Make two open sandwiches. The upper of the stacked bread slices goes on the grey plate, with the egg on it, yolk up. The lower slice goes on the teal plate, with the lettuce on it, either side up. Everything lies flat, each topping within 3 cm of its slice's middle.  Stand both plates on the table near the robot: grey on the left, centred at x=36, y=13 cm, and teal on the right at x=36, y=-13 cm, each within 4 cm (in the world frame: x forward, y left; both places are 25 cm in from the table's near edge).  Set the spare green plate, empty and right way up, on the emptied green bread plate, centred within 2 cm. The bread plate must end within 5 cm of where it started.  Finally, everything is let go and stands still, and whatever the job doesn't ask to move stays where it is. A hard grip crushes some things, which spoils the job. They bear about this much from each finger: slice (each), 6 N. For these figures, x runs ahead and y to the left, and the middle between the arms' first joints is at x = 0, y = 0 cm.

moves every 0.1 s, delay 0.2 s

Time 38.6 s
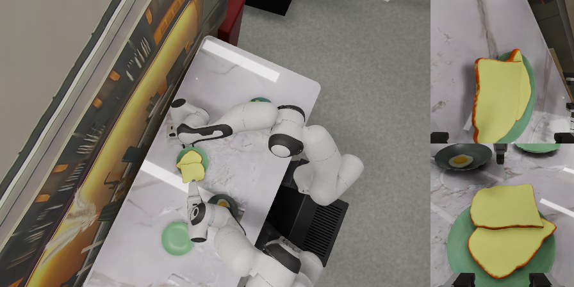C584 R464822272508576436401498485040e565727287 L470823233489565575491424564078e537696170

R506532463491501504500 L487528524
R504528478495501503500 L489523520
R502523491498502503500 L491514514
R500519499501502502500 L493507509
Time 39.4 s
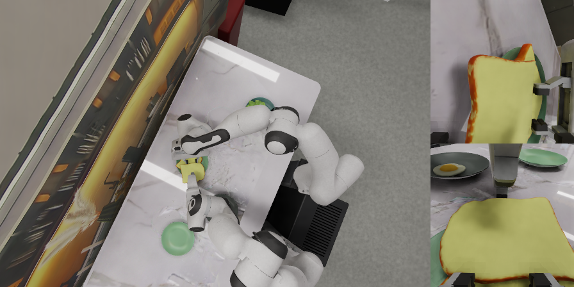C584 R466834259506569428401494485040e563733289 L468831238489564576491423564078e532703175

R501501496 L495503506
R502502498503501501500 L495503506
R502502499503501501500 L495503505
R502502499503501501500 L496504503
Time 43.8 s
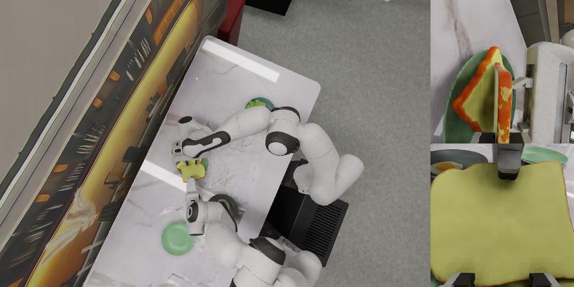C584 R466834257505571429401493486040e563731288 L467824240488547587494412547009e530701171

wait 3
R500489505 L500491499
R500477510 L501482497
R505464510503502499500 L504470487500501500500
R511453507505503498500 L508462478499502500500
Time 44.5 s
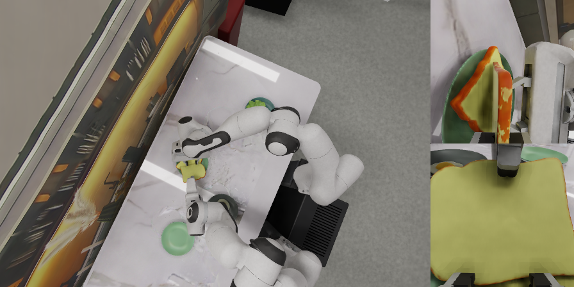C584 R465834257504571430401492486040e564730288 L467822240488547587493412546009e532699169

R528462480513506495528 L519470455497506500500
R544476453521509492528 L528480435495510499500
R558493428528512491516 L535492419495512499500
R568505414533514490500 L539499412495513499500
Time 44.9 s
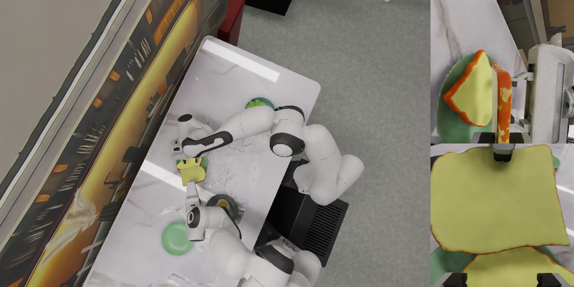C584 R468825253502578437400495492069e566719281 L471813229491548587496412548009e537692162

R572507416535514490500 L540500413495514499500
R571505424536514491500 L540499417495514500500
R566501432536513493500 L539497420495514501500
R561498435535514494500 L538496422495514502500
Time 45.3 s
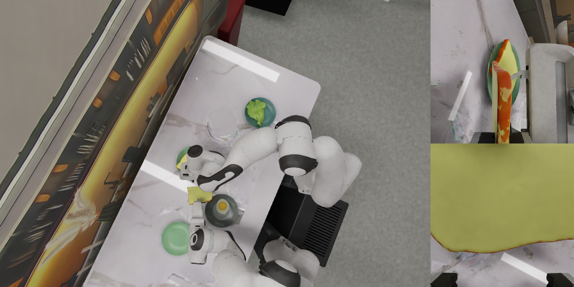C584 R485830225505592462400507504066e567704262 L481814203502552585500415552009e542686153

R555497439532513496500 L537496423496514502500
R550497442529513497500 L536496423496514502500
R539497457523511498500 L534497427496514502500
R530497470518509499500 L531498431496513502500
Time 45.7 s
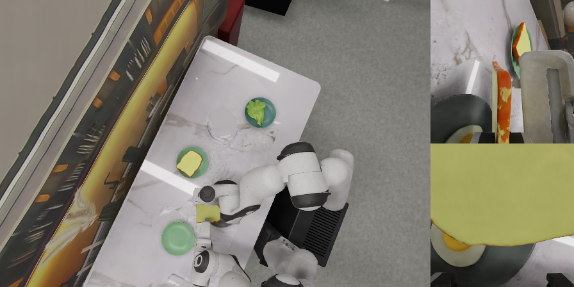C584 R499831206509599488402511516066e569697243 L490813183510555583506417555009e546683145

R518497489512506499500 L525498446497511502500
R509497503508504499500 L519499459498509501500
R504496510505502499500 L511499478498507501500
R502496513503501499500 L505500491499505501500
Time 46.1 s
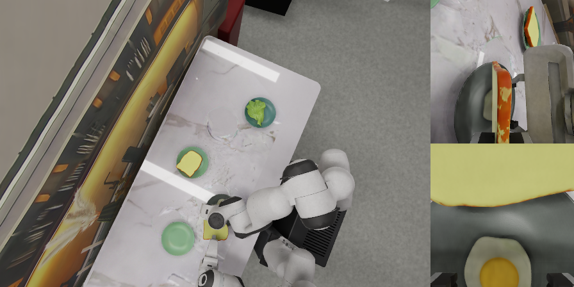C584 R506831196509600499403508523066e572695232 L497813165517558580511418557009e550681139

R503495509503500499500 L503501497499504501500
R503495506 L502501498499504501500
R504495505 L502502498499504501500
R504495504 L502502498499504501500
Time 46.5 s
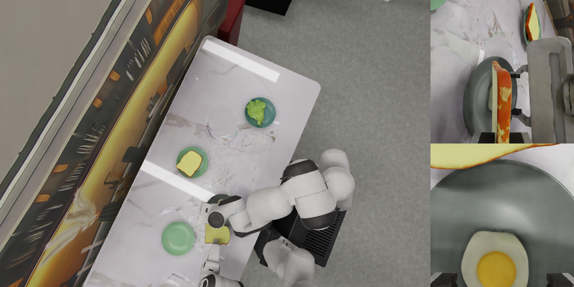C584 R505831198508600500404508525066e572695232 L498812163517558580511418557009e551681138

R504495504 L502502498499504501500
R504495504 L502502498499504501500
R504496504 L501502498498504500500
R503497502 L500501498499503500500
R503498500 L499501498
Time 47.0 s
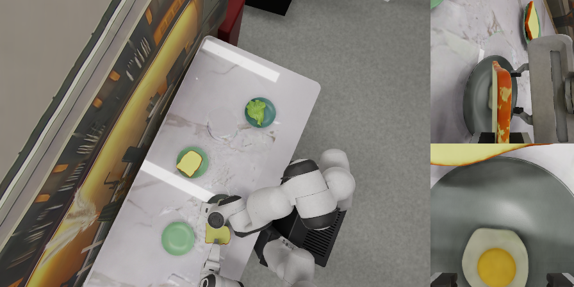C584 R505830199509600502403508524066e573694232 L499813163519558579513419557009e551681138

R503500499 L498501498
R502500499 L497500498
L497500499
L498500499
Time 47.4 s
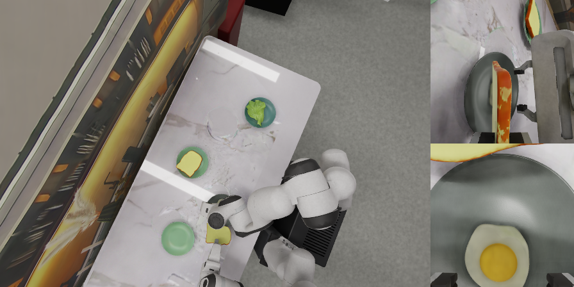C584 R506830199510600502403509524066e573694233 L499813163520559579514419557009e551681138

L499501500
hold
hold
R500510499500500501512
R499520499500500501512
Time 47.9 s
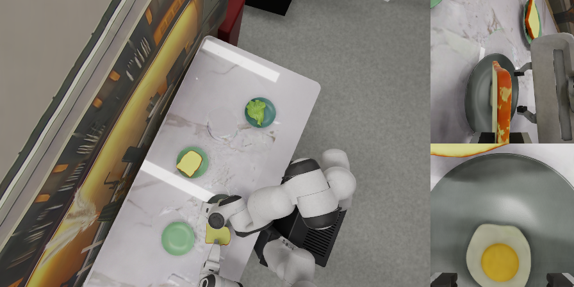C584 R506830200510600502403509524066e573694233 L499812163520559579515419557009e550681138

R499526499500500501506
R497530499
R496530498
R495528497
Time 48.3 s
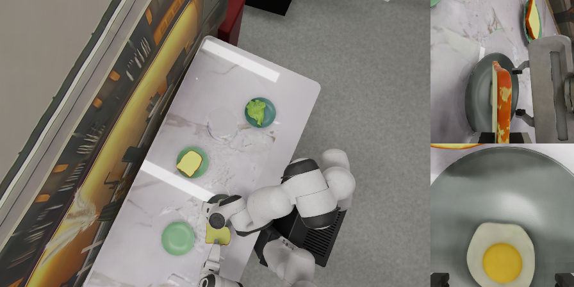C584 R507833200510599503403509524078e572695233 L499813163520559579514419557009e550681138

R494524496
R493521496
R492518496
R492516496
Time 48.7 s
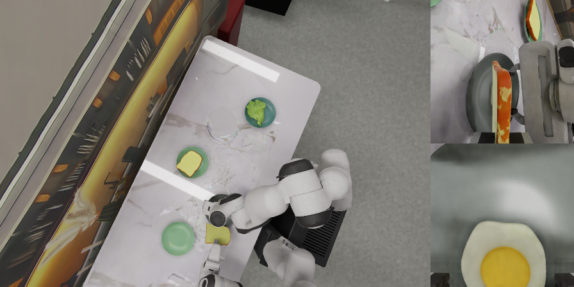C584 R509838201511599503404510524078e569698233 L499813162520559579514419557009e550681138

R491513496
R491510496
R491509496
R491509496
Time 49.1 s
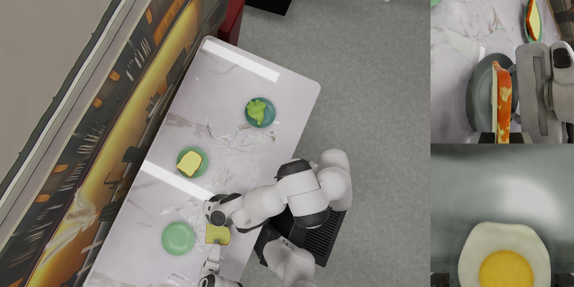C584 R509839201511599503404510525078e568699232 L499813162520559579514419557009e550681138

R492509496499500502495
R492509496499500502495
R493509497499500501495
R495507497500500501495
R497505498500500500495
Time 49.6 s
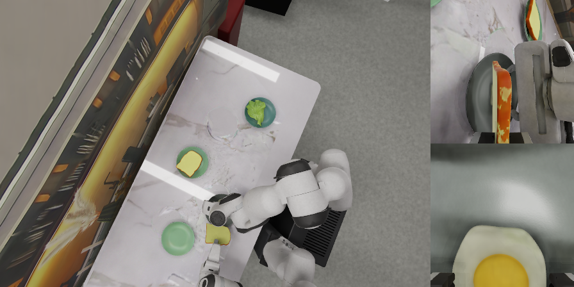C584 R507840200509600503403508524071e567699232 L499813162520559579514419557009e550681138

R501505499500500499495
R502504499500500499495
R503504500500500499495
R504504500500500499495
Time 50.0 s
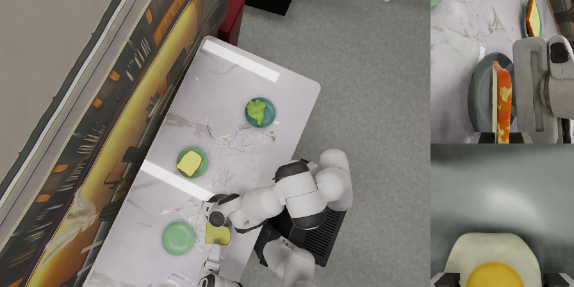C584 R506841199508600503403507524055e567700231 L499813162520559579514419557009e550681138

R503504501500500499495
R504504501500500499495
R504504501500500499495
R504504501500500499495
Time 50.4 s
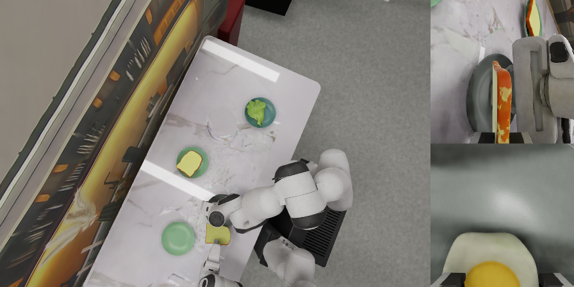C584 R505841199508600503403507524053e566700231 L499813162520559579514419557009e550681138

R504504501500500499509
R505504501
R505501501
R504499501
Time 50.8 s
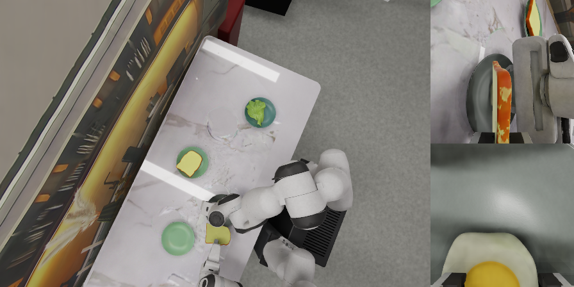C584 R505841199508600503403507524053e567700231 L499813162520559579514419557009e550681138

R504486501
R504474501
R505460501
R505447501
R505447503
R507452506
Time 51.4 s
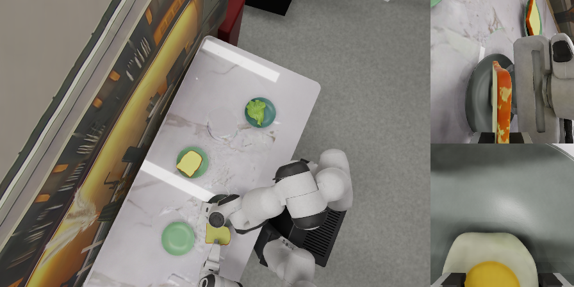C584 R505837198508600502403507524053e568699231 L499813162520559579514419557009e550681138

R510467507
R511480508
R511486507
R510488507
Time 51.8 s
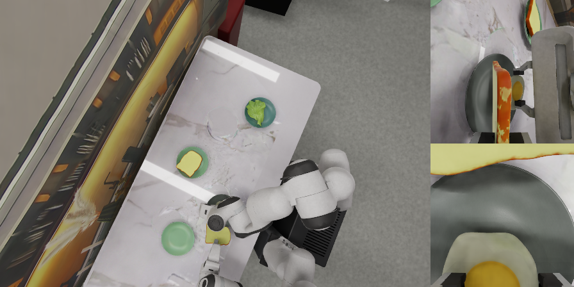C584 R504830198507600503403506525053e572695232 L499813162520559579514419557009e550681138

R508487506
R507486505
R507486505
R507486505
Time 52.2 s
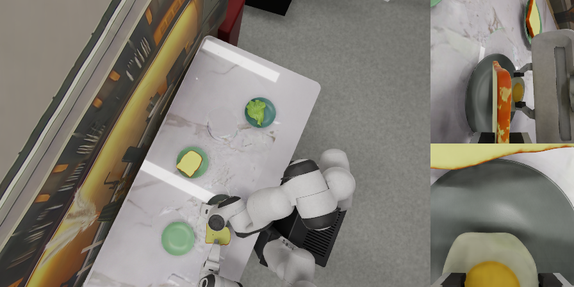C584 R505830198507600503403506525053e573694232 L499813162520559579514419557009e550681138

R507486505
R506487504
R504491503
R503495501
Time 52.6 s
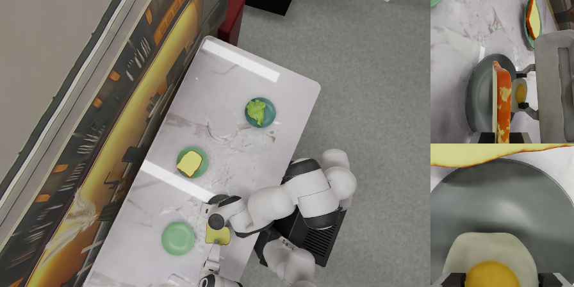C584 R506828199509600502403508525053e574693233 L499813162520559579514419557009e550681138

hold
R500502499
R499503499
R498503499
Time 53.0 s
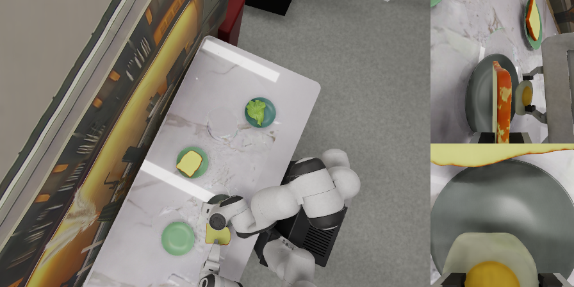C584 R507826200509600503403508524053e576691233 L499813162520558579514419557009e550681138

R497503499
R497503499
R497503499
R497503499
R497503499
R497503499
R497502499
R497501499
R498501500
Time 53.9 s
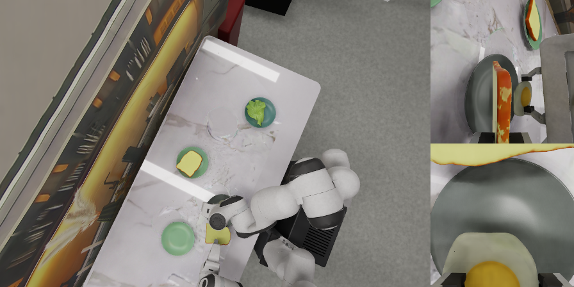C584 R507826200509600503403508524053e576692233 L499813163520558579514419557009e550681138

hold
hold
hold
hold
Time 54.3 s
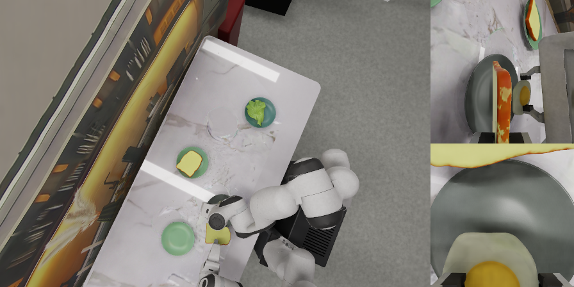C584 R506827199509600502403508524053e575692234 L499813163520558579514419557009e550681139

R504496519 L502500507499500500500
R507492537499500502500 L504501515
R513487559 L509502534497500501500
R519482575498500503500 L513503550495500501500
R520480568499500504500 L516505560493500502500
R520480553499499504500 L518504564492500501500
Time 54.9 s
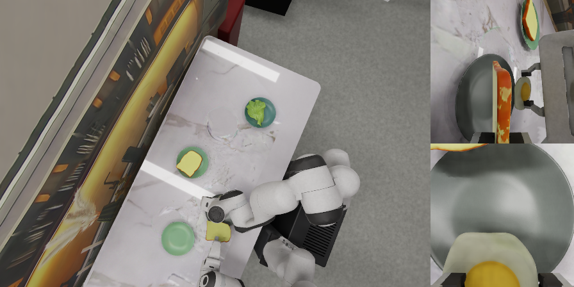C584 R507826215509600501404508525053e578690238 L501813172519558579515419557009e552681141

R517484527500499503500 L517504557492500501500
R514489508 L515503550492499501500
R510492497 L510503536493499501500
R508495494 L507502525495499501500
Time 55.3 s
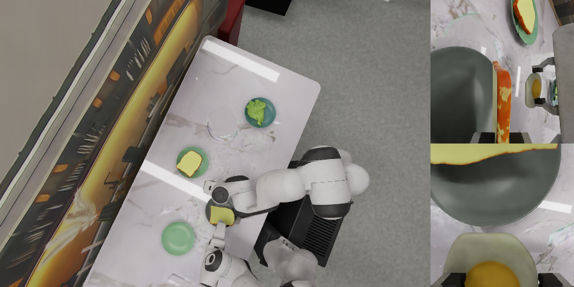C584 R509823226508600501404507526053e582687242 L505814189520562576516422560009e555680145

R507495494 L503502511496499500500
R506495495 L500502501497499500500
R506495495 L498502497497499500500
R506495496 L498502496497499500500
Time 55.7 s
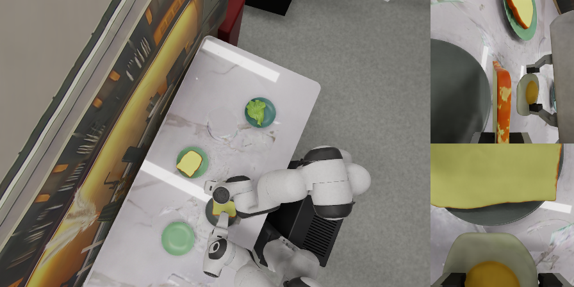C584 R510823225508600501403507525053e583687241 L507814196520564575516423562009e556679148

R506495496 L498502496497499500500
R506495497 L498502496497499500500
R505496498 L498502497497499500500
R503497500 L498501497497499500500
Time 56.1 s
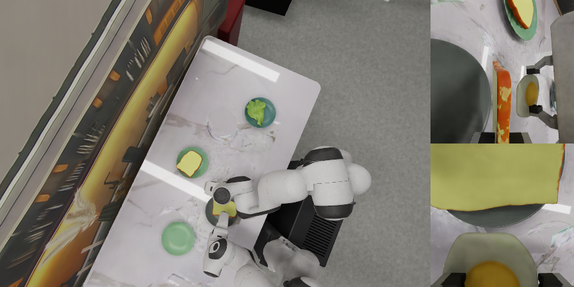C584 R511822224507600501403506525053e584686241 L507814196519564574516423562009e556679148

R501498500 L499501497
hold
hold
hold
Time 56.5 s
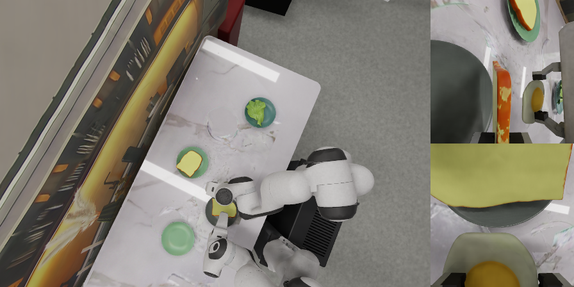C584 R512821224506600501403505525053e585685241 L507815195518565574515424563009e556679148

R499502500
R499502500
R499502500
R499502500
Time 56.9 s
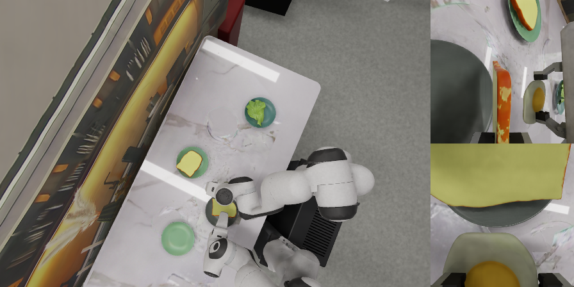C584 R512821224506600501403505525053e586685241 L507814195518566573516425564009e557679148

R499502500
R499502500
R499502500
R499502500
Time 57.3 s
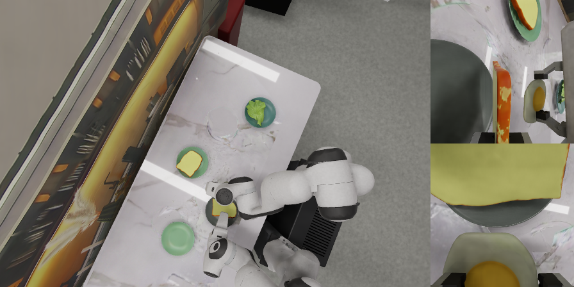C584 R512821224506600501403505525053e586685241 L507815195519566573516425564009e556679148

L500510503
L501521506
L501525507
L500527508
R498500500 L497519508501499501512
R498500500 L494510508501499502512
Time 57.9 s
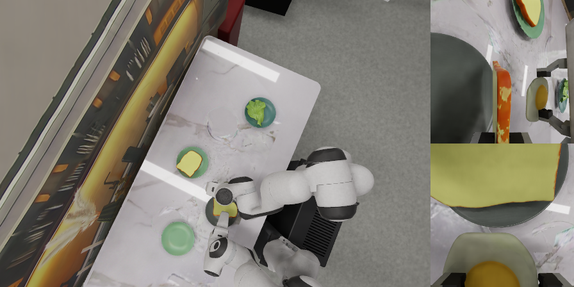C584 R512822224506600501403506525053e585685241 L509818195520566572515425564009e555680149

L493505507501500503507
L493503507501500503500
L494501505501500503500
L494500503
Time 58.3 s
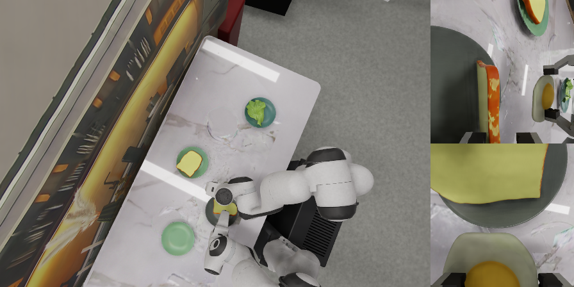C584 R511822224506600501403506525053e585685241 L509819195520566572514425565022e553681150

L494501500
L493503498499500503500
L492512492494500504528
L491521486490500505528
L493528487488500505516
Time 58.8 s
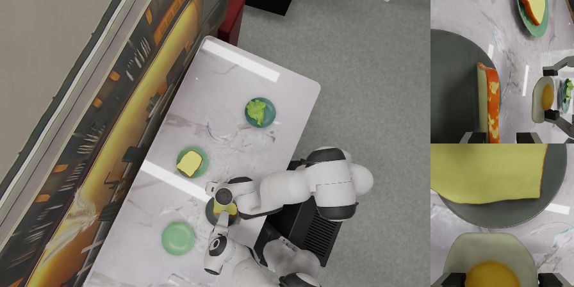C584 R511822224506600501403506525053e585686241 L507820194518569570515427567042e553681151

L496533490487501504500
L498536494484502504500
L498537497481502505500
L496534500480501505500
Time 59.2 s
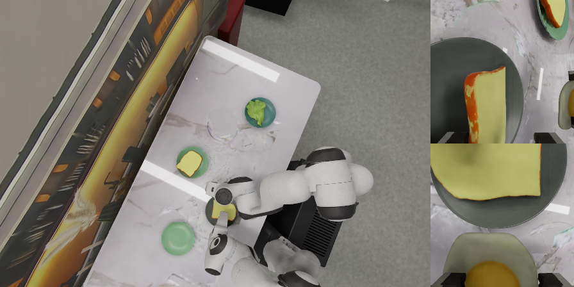C584 R511822224506600501403506525053e585686241 L506825189515578561518437575048e551682153

L496532502481500505500
L495521501486499503500
L495513498490498502500
L493498491497498500500
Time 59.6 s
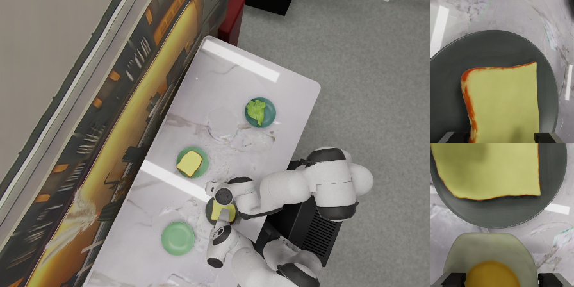C584 R511822224506600501403506525053e585686241 L506832188512589545523454586048e549684157

L492486485501499499500
L489474470508499497500
L489463458515499496500
R500500499 L488462443524499494500
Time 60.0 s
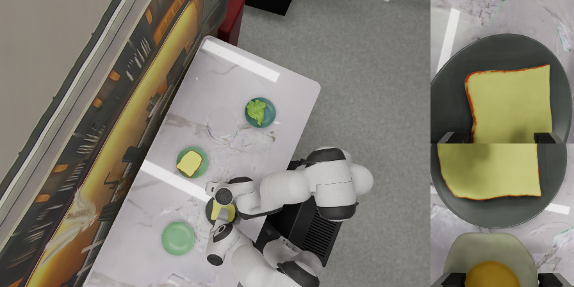C584 R511822224506600501403506525053e585686241 L504830185511590542523457587048e550683155

R500500498 L488465434530498493500
R497502489 L491474445527499494500
R495503480 L493483459522500497500
R491506462 L495492483513502499500
